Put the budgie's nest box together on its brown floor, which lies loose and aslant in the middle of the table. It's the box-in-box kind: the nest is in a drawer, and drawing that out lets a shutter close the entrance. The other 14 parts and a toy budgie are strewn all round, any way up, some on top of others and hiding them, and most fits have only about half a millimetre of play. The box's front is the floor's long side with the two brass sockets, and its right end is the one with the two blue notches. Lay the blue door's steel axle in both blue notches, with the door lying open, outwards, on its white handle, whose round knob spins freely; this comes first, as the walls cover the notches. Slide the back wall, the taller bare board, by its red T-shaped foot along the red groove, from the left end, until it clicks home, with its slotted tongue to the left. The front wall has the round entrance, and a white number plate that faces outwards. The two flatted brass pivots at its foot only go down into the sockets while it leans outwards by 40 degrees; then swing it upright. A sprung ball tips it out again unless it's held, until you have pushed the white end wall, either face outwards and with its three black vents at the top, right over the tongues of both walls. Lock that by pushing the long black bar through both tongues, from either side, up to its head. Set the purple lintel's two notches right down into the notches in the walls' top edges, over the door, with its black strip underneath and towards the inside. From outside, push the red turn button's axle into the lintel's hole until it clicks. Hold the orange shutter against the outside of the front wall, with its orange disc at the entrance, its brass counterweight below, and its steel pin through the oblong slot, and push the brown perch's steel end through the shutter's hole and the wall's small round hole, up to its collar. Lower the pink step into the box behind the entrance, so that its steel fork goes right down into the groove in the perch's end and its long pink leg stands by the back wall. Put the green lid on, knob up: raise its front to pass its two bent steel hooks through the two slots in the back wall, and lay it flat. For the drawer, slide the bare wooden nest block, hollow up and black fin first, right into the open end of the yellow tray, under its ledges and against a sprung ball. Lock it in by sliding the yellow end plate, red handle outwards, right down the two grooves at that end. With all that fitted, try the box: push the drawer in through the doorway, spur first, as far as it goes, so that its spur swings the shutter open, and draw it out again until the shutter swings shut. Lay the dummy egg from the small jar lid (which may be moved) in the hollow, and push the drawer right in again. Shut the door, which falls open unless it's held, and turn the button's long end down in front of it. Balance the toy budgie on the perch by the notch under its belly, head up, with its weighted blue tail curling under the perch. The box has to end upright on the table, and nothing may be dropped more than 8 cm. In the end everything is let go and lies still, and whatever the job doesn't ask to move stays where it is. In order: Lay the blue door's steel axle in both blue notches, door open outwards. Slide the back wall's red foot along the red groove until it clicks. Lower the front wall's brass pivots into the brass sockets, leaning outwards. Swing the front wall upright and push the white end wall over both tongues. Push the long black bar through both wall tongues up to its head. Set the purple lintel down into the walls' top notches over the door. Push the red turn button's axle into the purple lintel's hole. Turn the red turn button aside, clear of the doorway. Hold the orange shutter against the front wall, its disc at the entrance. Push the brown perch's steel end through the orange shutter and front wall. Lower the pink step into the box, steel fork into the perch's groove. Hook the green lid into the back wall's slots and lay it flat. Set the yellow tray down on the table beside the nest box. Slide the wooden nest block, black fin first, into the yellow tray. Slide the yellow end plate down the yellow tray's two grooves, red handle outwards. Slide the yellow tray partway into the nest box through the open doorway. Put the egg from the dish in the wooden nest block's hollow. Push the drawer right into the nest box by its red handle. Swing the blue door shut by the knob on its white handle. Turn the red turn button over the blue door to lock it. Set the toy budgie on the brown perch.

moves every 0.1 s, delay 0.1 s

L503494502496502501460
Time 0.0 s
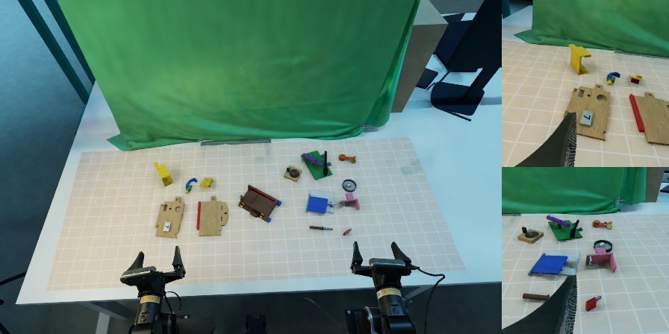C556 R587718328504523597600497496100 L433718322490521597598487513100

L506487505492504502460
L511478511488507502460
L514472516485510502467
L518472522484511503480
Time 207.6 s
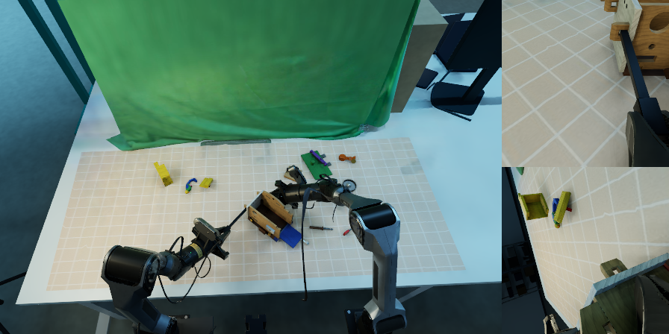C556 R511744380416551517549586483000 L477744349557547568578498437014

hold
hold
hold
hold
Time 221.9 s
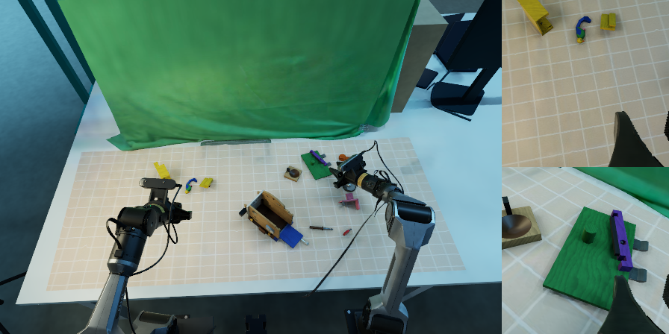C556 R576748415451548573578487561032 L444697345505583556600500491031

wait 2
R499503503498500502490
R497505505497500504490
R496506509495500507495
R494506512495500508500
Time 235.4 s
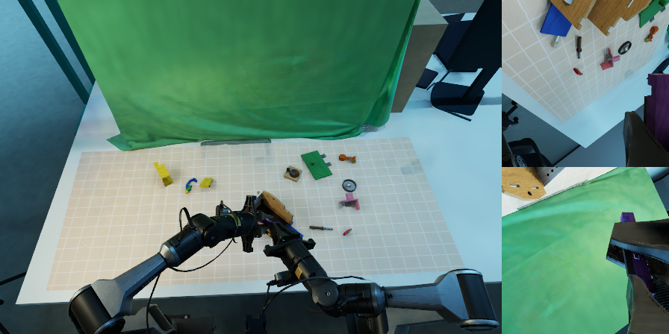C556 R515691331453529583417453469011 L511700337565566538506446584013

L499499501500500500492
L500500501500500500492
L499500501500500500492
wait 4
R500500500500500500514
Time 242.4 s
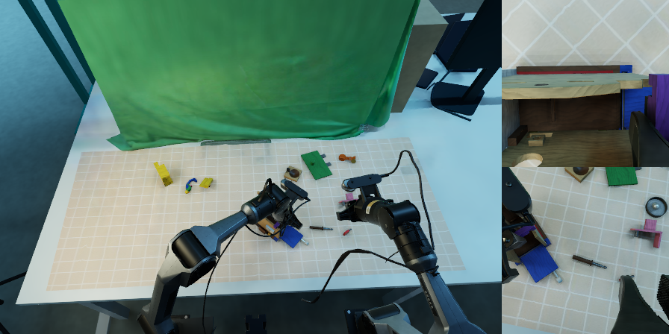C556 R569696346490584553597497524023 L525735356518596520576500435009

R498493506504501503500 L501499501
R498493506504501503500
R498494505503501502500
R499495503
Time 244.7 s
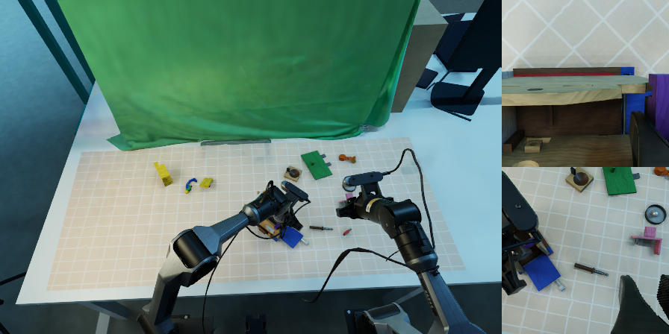C556 R568694348488582556597498523023 L526738356518596521576500435009

hold
L500501500
L501503499500499501492
L500504500
L500505500
L500503500
hold
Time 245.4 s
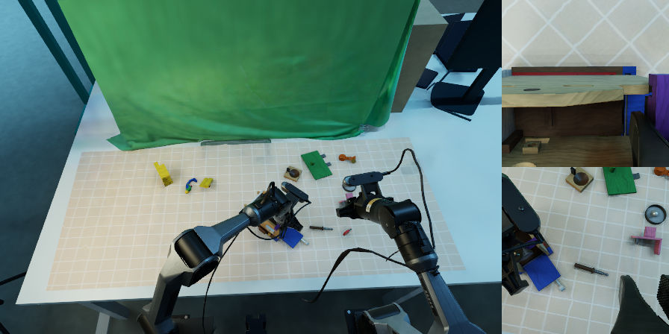C556 R568694348488582556597498523023 L526739356517596521577501436009

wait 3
L500501500
L500503500
L500504500
L500505501
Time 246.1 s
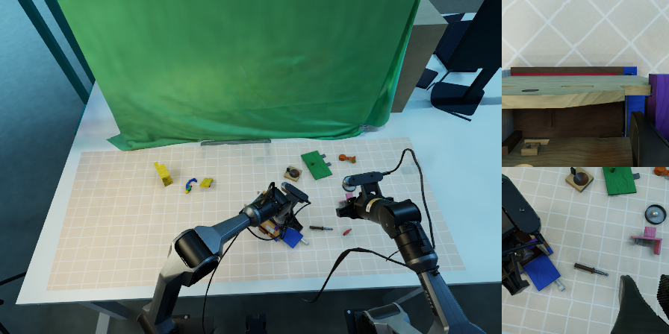C556 R568694348488582556597498523023 L526739356517596521577501436009

L499505501
L499505501
L499503501
hold
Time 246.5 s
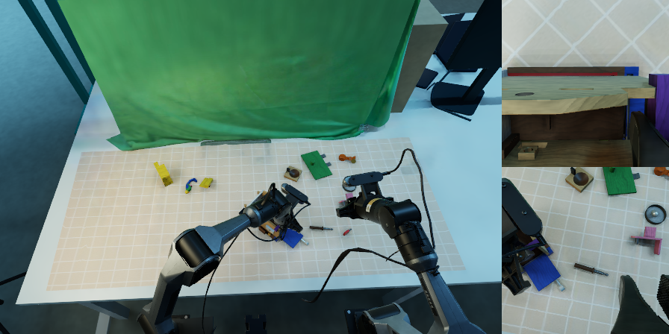C556 R568694348488582556597498523023 L526741356517596522577501436009

hold
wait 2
L499501500500500500519
L499501500499500500519
L499501500499500500514
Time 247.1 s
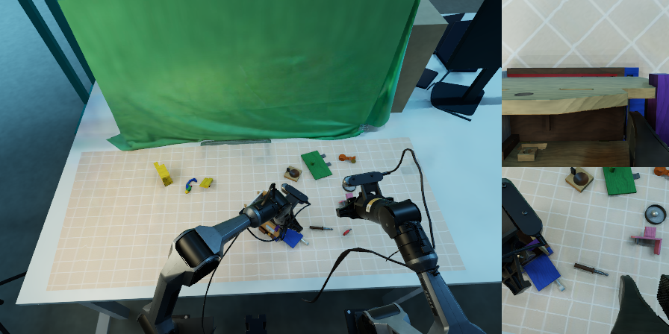C556 R568694348488582556597498523023 L526741356517596522577501436019

hold
L501498500
L501498500
hold
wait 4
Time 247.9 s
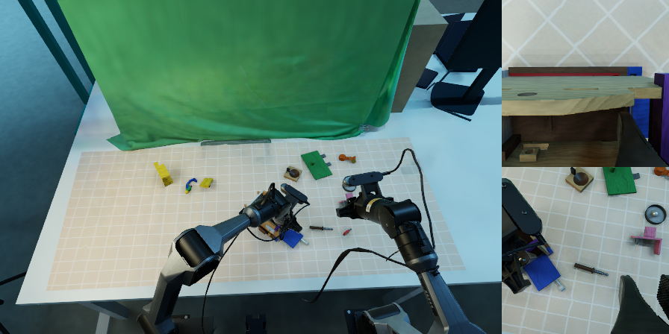C556 R568694348488582556597498523023 L525742356516596521577501436027

hold
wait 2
R500505501498503502508 L499491499
R501509502496506503508 L498483497
R502516503493512504500 L496474496501500500500
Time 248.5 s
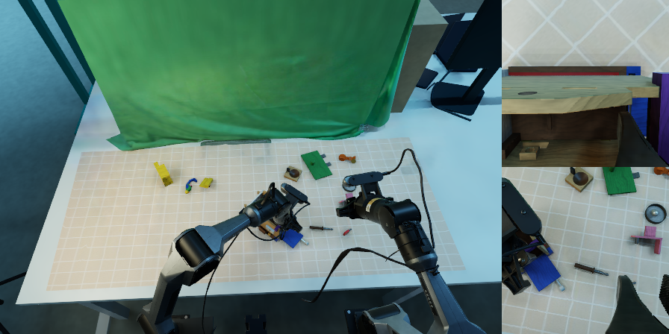C556 R568694348489582556598499521028 L525741356516596521577501436027

R503522504491516505500 L496467495
R504527503489519506500 L491466499503498498500
R504529502488520505500 L486467502503497498500
R504530501489520504500 L478468506504496497500
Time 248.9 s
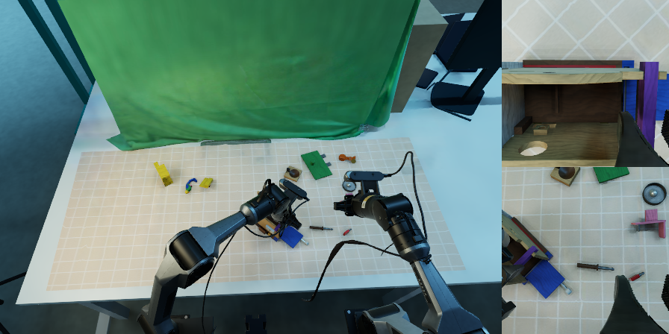C556 R569700351493587549600507503030 L523732355517596522577501437027

R504529501490519503500 L470470509503494498500
R504523499492515502500 L472477509503495498500
R503521499493513501500 L470479508503494499500
R503520499494513501500 L466479508503494499500
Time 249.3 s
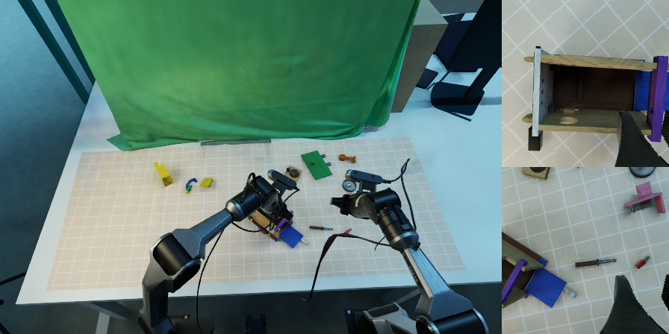C556 R570708352498591541598511480030 L516723358519595526581500442027

R503522499493514501500 L463478508503494498500
R504522499493515500500 L460477508503493498500
R504523499494515500500 L459479507503493498500
R504523498494514499500 L460480504503493498500
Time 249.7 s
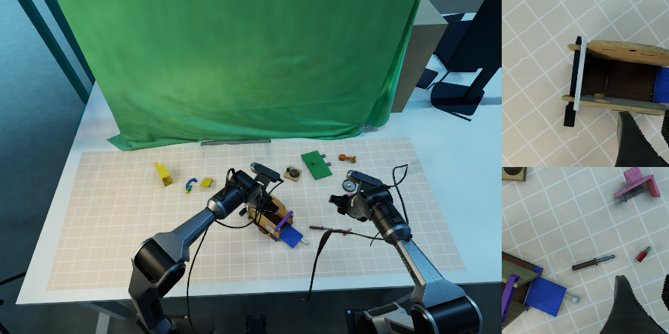C556 R571714352503594534593510464030 L504715360518593531585500448027

R504523498494514499500 L459481502503493498500
R504523498495515499500 L458482500503492498500
R504523498495515499500 L458483500503492498500
R504524498496515498500 L458484498503492498500
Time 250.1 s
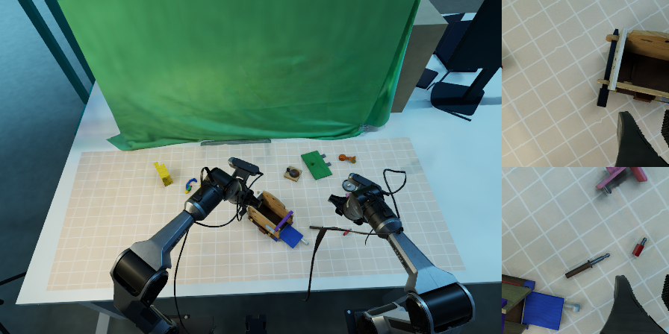C556 R572720352508596528586508449030 L492709361518592535589500455027

R505524498496515498500 L458485496503492498500
R505524498496515498500 L459486494504492498500
R505525497496514498500 L459487492504492499500
R505526497496514497500 L458488491504492499500
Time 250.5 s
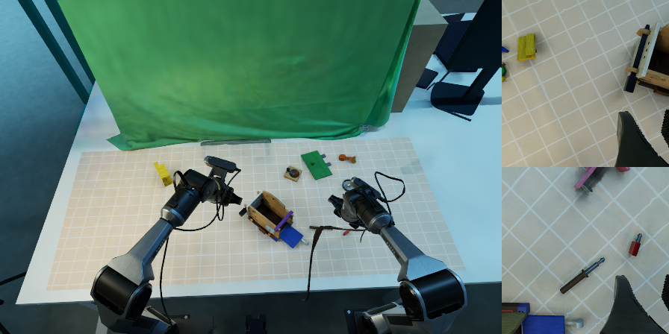C556 R574728352514597520573503432030 L477703360516590541594500465027

R505526496497514497500 L459489490504491499500
R506526496497513497500 L459491488504491499500
R506526495498512497500 L459492485505491498500
R506525496498510497500 L460493485505491498500
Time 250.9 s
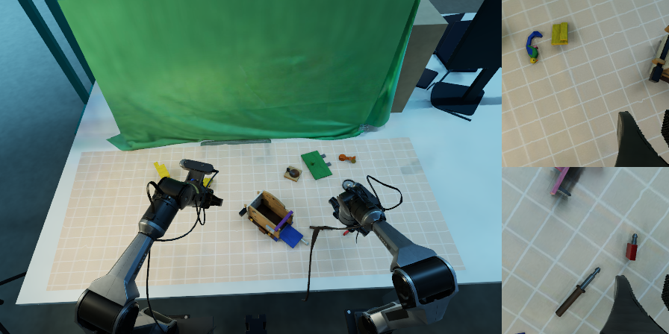C556 R575735352519597515562500422030 L465700357512588545596500473027

R506523496498507497500 L466494485505492499500
R505520496498505497500 L473495487505493499500
R505516496499503498500 L478497489504494499500
R504513496 L482498492504495499500
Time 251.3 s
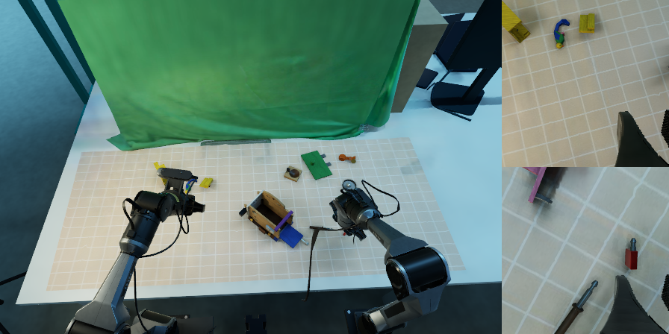C556 R577743351522597510553497415030 L452697350508586550599500484027

R503510497 L488499495503497500500
R503507497 L490499495503498500500
R503504497 L492499495503498500500
R503503496 L492500495503498500500
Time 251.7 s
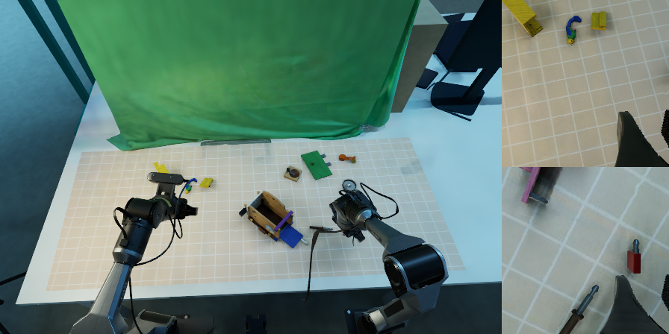C556 R577745351522597511552497415030 L448697348506585552599500487027

R503502496 L492500496502498499500
R503502496 L492500496502498499500
R502502497 L493499496502498500500
R501501498 L495500497
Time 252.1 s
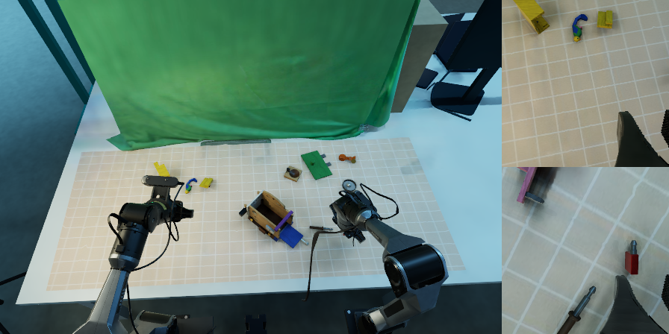C556 R578746351523597510553496415030 L445697346505584553600500490027

L497500498
L497501499
L498501500
L498501500
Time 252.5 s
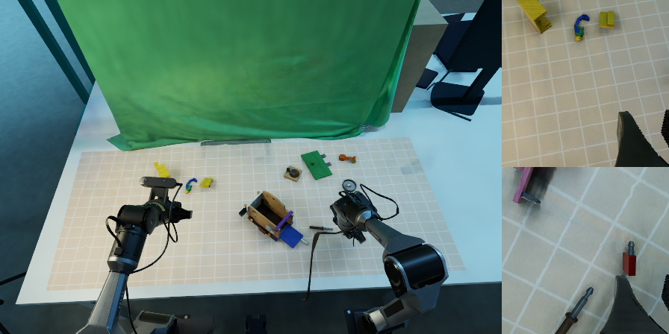C556 R578746350524597510553496415030 L444696345505584554600500491027

hold
hold
hold
hold
hold
